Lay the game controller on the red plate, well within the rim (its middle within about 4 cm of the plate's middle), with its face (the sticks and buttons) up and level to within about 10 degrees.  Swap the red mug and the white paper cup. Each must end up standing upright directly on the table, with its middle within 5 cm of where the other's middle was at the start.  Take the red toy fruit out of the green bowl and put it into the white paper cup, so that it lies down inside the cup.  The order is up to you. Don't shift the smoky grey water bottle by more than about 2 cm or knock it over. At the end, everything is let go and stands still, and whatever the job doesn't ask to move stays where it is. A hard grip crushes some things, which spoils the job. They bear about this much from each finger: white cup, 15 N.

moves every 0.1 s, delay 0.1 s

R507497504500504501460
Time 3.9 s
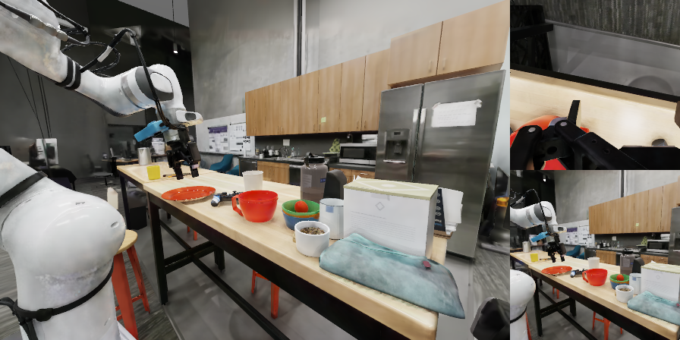C510 R448534398517598493422518560089e400461288

R514494509500508502460
R533498521500512503460
R551503532500515503465
R566510543500518504475
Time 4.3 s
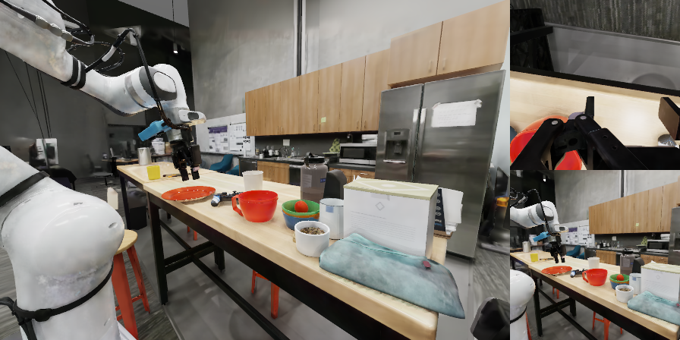C510 R451533400516598493426517565059e401460292

R575516549499520505486
R579519553498519505500
R580520555498517504500
R577519554498514503500
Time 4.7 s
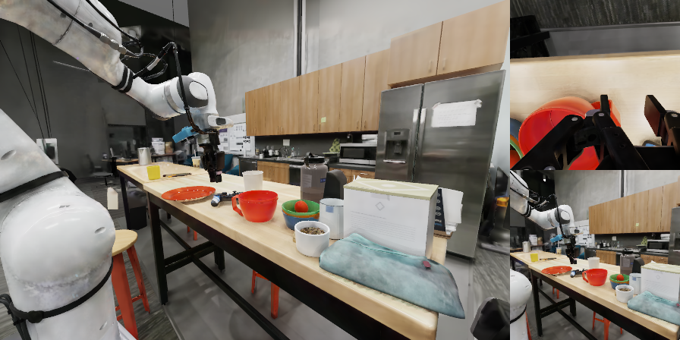C510 R470538411511599492438513577040e410453309

R573517552498512503500
R559513543499510502500
R547508535499508501500
R531503524499505500500
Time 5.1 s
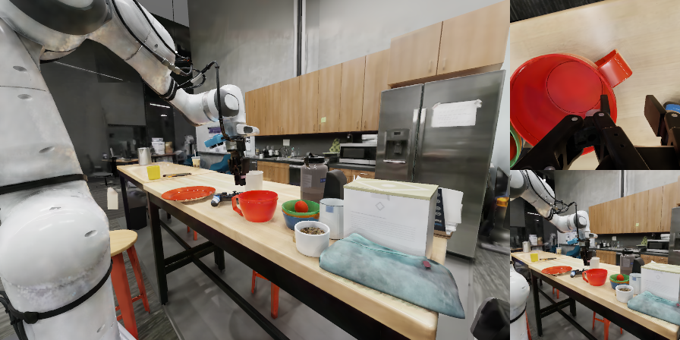C510 R488544424506599490447512584040e425452328

R519498515
R511495509
R507494504
R506494502
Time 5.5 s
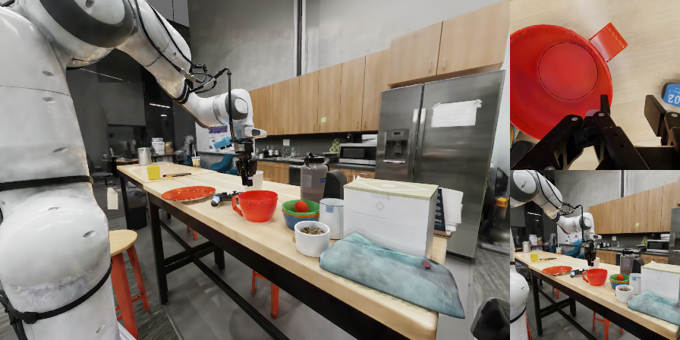C510 R493545428505599490449511585040e430453333

R504496500
R502498499
hold
hold
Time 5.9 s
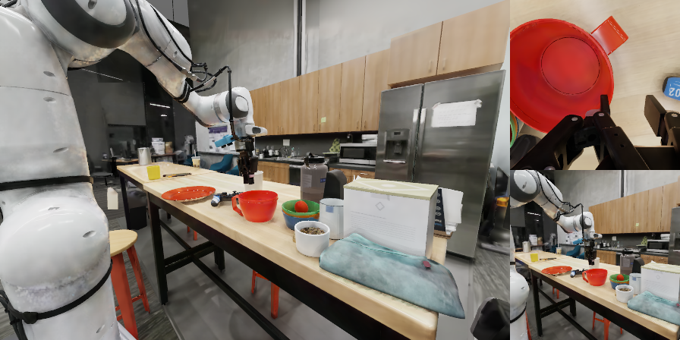C510 R494544429506599490450512586040e431453334

hold
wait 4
R499505492
R498509485
R498520484
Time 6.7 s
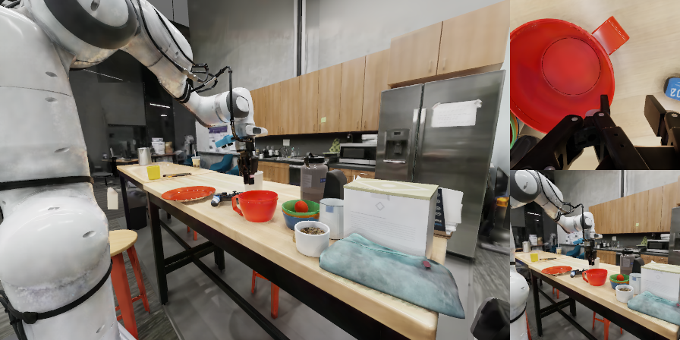C510 R494544428506599489450513586040e431453334

R498528485
R499531489
R500531492503498498500
R501522495503499498500
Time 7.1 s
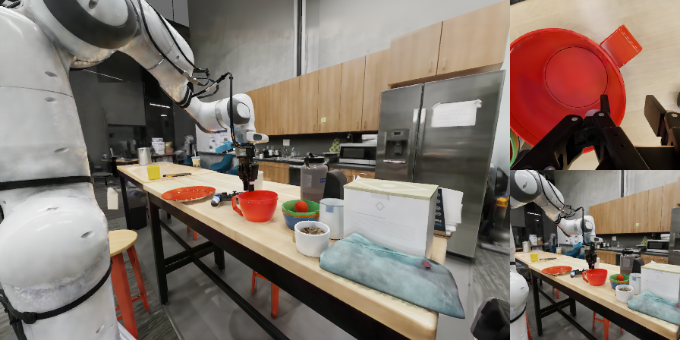C510 R494551425505599487450514586040e431453334

R501514497503499499500
R501507498503499499500
R502504500503499499500
R502504500503499499460
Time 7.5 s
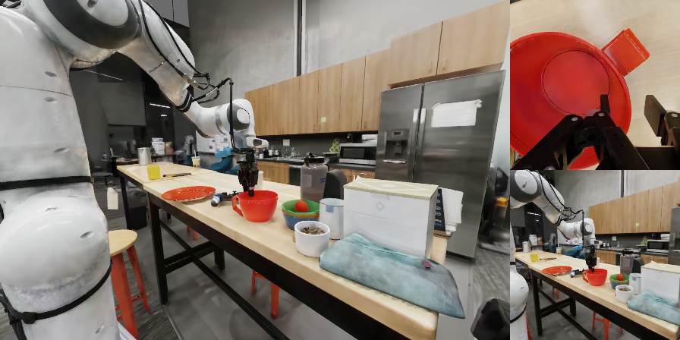C510 R494554424505599487450514586040e431453334

R501504500503499499460
R501503499502499499463
R500502498501499499474
R499500498501499500484
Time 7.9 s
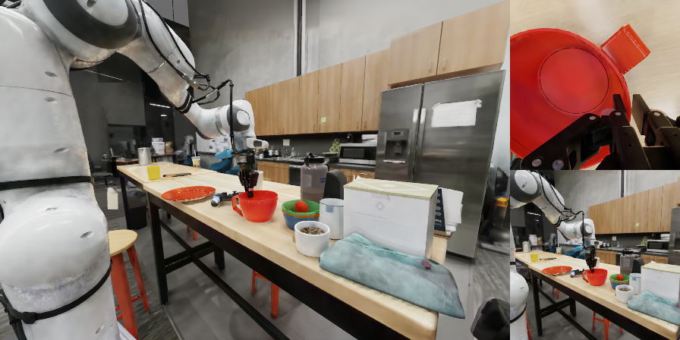C510 R494556425506599489450513586010e431453334

R499498498501499500495
R498499498
R498499499
R498499499
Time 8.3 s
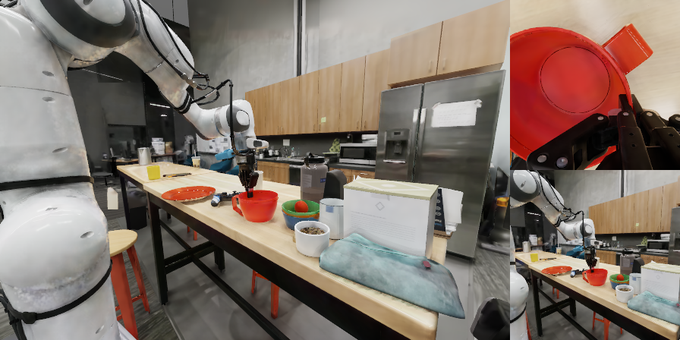C510 R495555424506599489450513585005e431453333

R498499500
R498499501
R498499502
R498488502
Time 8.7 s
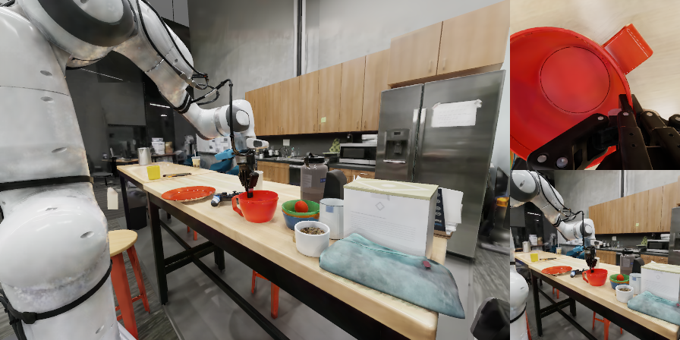C510 R495555423506599489450512585005e430453333

R498478502
R499469501
R499464500
R499471499
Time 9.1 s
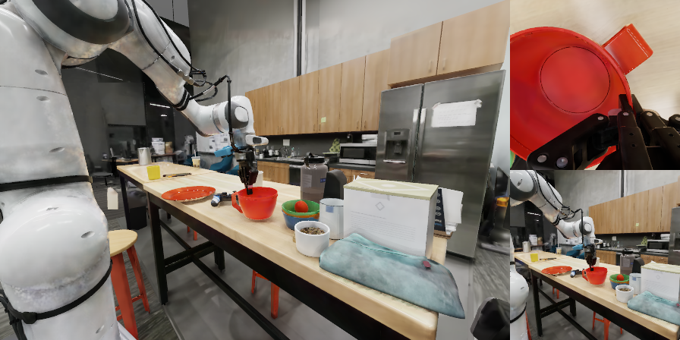C510 R494551424507599491450511586005e429452332

R499481500
R499491500497500501496
R500496500497500501496
R500497500497500501496
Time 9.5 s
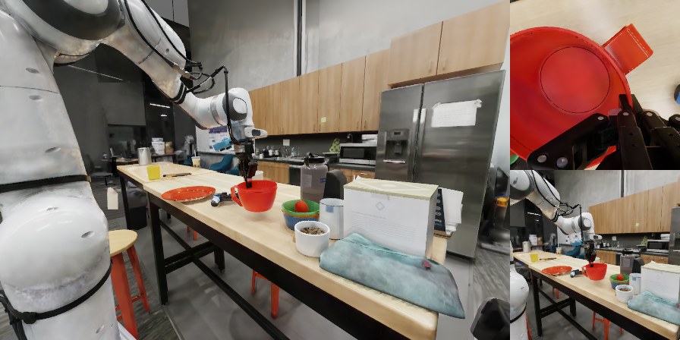C510 R494546424507599492449511586004e428452330

R501497500497500501496
R502497501
R502498502
R503500502
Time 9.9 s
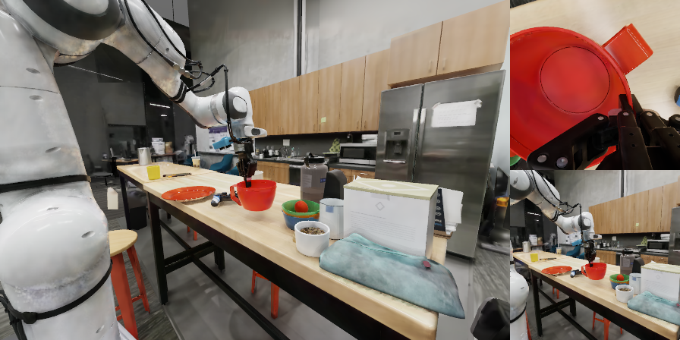C510 R494545423506599490449512586004e428452330

R503502502
R502502501
R502502500
hold
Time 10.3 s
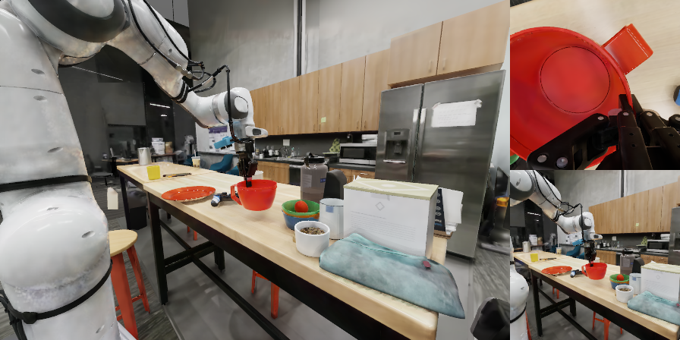C510 R494545424506599489449512585004e429452331

hold
hold
hold
hold
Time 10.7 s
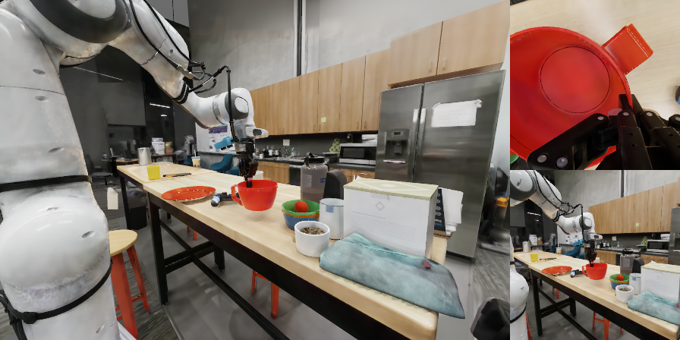C510 R494545424506599489449513585004e429452331

hold
R498489501500495500496
R496480503500489500496
R486462514500480500496
R477448525500473500496
R465441538501470500496
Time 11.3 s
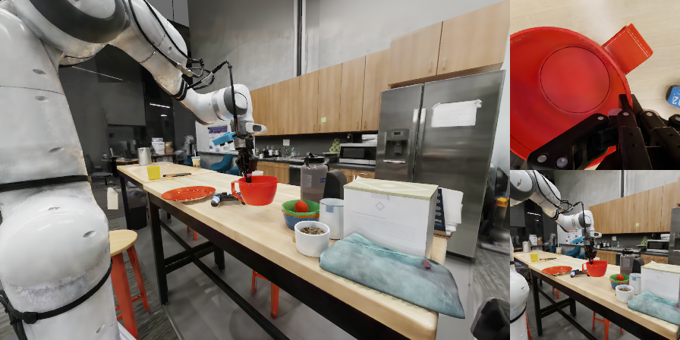C510 R493540427507599490439513578004e428452331

R457440547501470500496
R454446554500470500496
R454452559500470500496
R459461568500468500496
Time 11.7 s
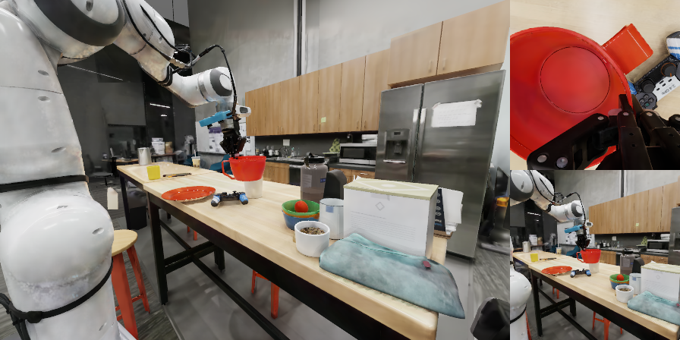C510 R479522439511599494419513557004e427452333

R464467575500467501496
R471474583503466499496
R475479589506465498496
R481489589509463496496
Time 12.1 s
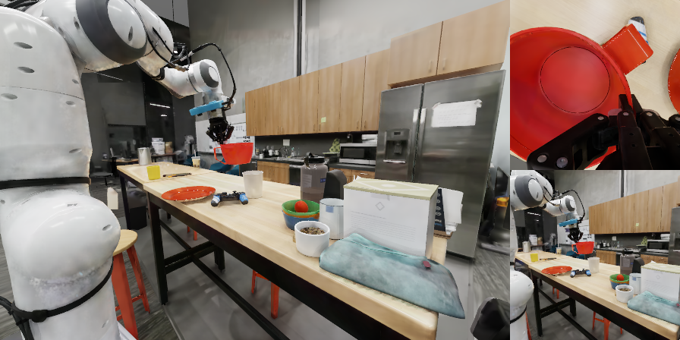C510 R466511459515599500405514527004e430455342

R485497588511461495496
R489518581508461497496
R490536573504462498496
R493559560498467500496
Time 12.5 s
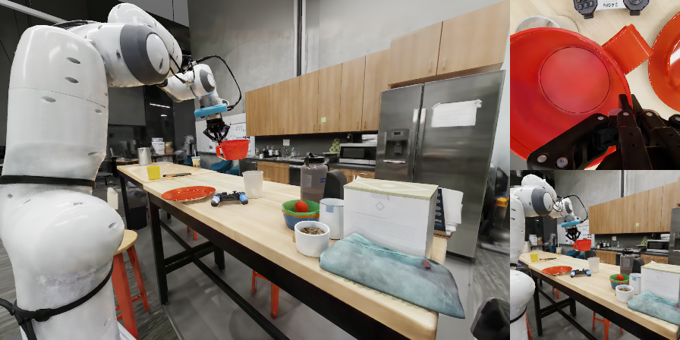C510 R460511480516598513402517491004e434459353

R494575550494471501496
R496584539492476502496
R497587531493479502496
R498577523495483502496
